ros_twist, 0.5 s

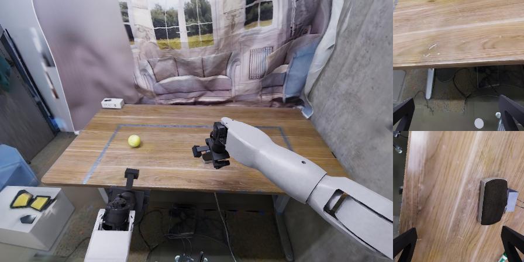R 752 -23 132, 28 8 -96, 93 23 29, 89. L 592 297 112, 78 11 -62, -1 -98 -18, 89. Base. Camera 154 61 746, 79 0 -61, 0 -100 0

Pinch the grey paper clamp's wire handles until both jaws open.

right_twist: {linear: {x: 0.000, y: 0.000, z: 0.000}, angular: {x: 0.00, y: 0.00, z: 0.00}}
right_gripper: {position: 0.089}
left_twist: {linear: {x: 0.000, y: 0.000, z: 0.000}, angular: {x: 0.00, y: 0.00, z: 0.00}}
left_gripper: {position: 0.089}
cmd_vel: {linear: {x: 0.049, y: 0.000}, angular: {z: 0.000}}
